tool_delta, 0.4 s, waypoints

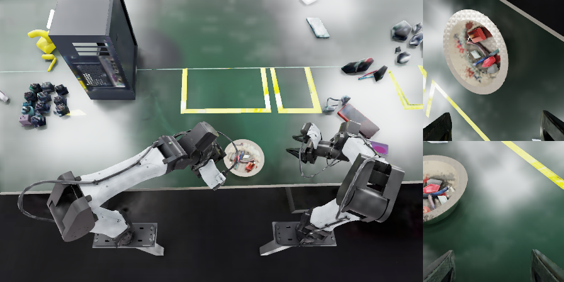R 313 842 429, -75 51 42, 50 1 87, 59. L 25 778 334, 50 83 25, -71 56 -43, 69. Camera 939, 1 89 46, 100 -1 0

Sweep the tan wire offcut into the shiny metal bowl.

R500500500500500500501 L500498500501499500501
